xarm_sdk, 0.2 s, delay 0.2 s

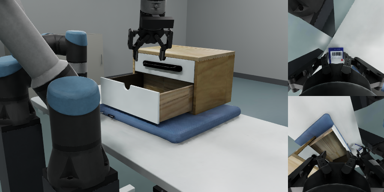R 331 -134 257, 15 29 -95, -87 49 1, 75. L 199 135 32, -4 5 -100, 84 55 0, 52. Camera -290 -840 396, 62 73 -28, 76 -65 0
right.set_servo_cartesian([331.3, -134.3, 257.0, 179.6, 19.0, -119.4])
right.set_gripper_position(747)
left.set_servo_cartesian([198.9, 135.1, 32.2, -179.9, -3.6, 123.1])
left.set_gripper_position(518)

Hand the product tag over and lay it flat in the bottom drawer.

right.set_servo_cartesian([331.3, -134.4, 257.1, 179.6, 19.0, -119.4])
right.set_gripper_position(751)
left.set_servo_cartesian([199.7, 133.7, 126.5, -180.0, -3.1, 110.5])
left.set_gripper_position(417)
